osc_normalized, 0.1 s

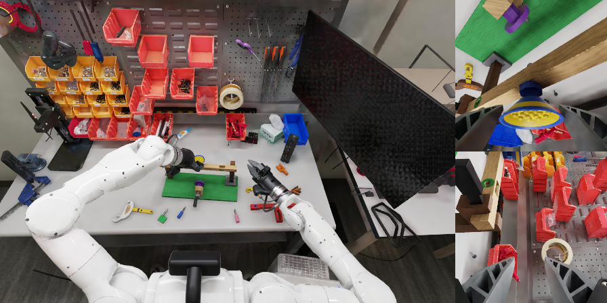R 511 -186 221, 78 62 0, 2 -3 100, 31. L 535 42 204, 45 -45 -77, 70 71 0, 57. Camera -81 -61 1046, 62 -2 -78, 0 -100 3

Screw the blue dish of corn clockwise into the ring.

[0.000, 0.000, 0.000, 0.000, 0.000, 0.000, 0.21, -0.002, -0.001, 0.004, 0.005, -0.013, -0.108, -0.37]
